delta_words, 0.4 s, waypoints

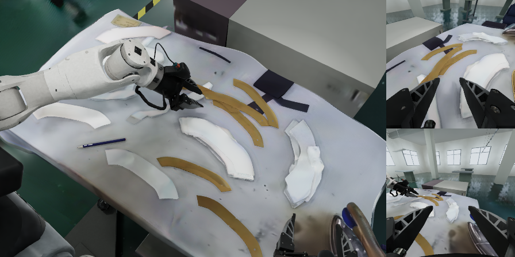R 234 711 221, 23 25 94, 97 2 -24, 82. L 14 875 649, 74 68 3, 3 1 -100, 45. Camera 945, 0 85 53, 100 0 0

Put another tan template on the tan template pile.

L right 6 down 14 away 57 ccw 8 tipright 1 open 1
